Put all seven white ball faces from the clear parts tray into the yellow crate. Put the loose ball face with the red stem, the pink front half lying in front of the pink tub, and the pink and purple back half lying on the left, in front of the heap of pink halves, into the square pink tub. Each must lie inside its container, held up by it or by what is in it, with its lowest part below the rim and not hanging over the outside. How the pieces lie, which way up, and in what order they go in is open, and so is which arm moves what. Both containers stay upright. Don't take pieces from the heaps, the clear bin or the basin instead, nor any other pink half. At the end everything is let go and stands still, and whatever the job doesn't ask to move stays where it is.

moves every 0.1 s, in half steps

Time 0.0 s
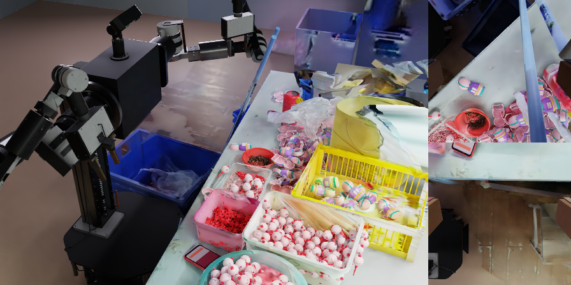C535 R430717525530595490469500405074e365690476 L527733762502600501588497548075e549729796

R507498502e506496500
R529496509e522486503
R556494520503500501500e545472507
R582494532505500502500e568462512
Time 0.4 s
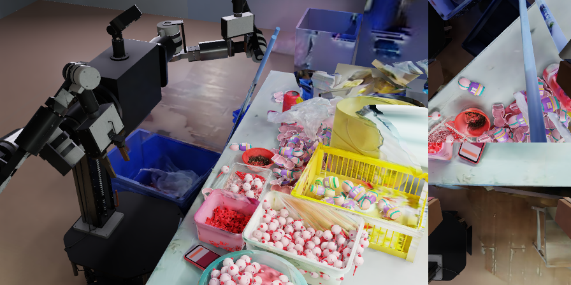C535 R436716527530595491469501405074e371687477 L527733762502600501588497548075e549729796

R605498543505502502500e590456519
R623508553503502503500e610456528
R639520567503500503500e627458539
R652534579503500503500e639466550
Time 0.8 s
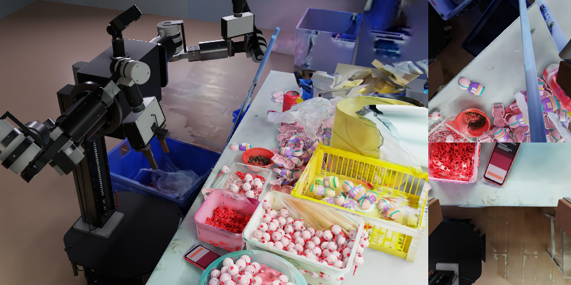C535 R469718542529595495468505406074e398677485 L527733762502600501588497548075e549729796

R658552592503500503500e650478563
R659570606e655492576
R655588617503498501500e653504589
R643602627e646520598
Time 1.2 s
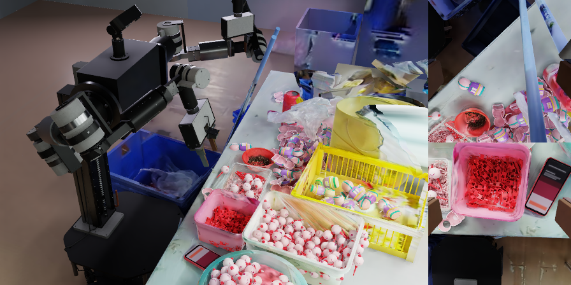C535 R504734566529596498468508406074e431676502 L527733762502600501588497548075e549729796

R629610634500496500500e639532607
R612614640501494497500e623542611
R592614639501492496500e606548611
R572610636501492496500e589550611
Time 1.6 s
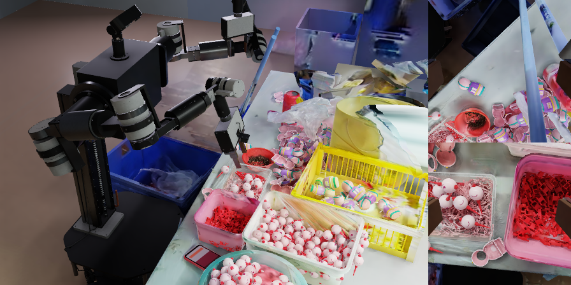C535 R528759596532595500473509404074e456685526 L527733762502600501588497548075e549729796

R554600627501492496500e571550604
R539586614501492496500e554546591
R526568595501494497500e540540575
R516548569501494497500e526530554
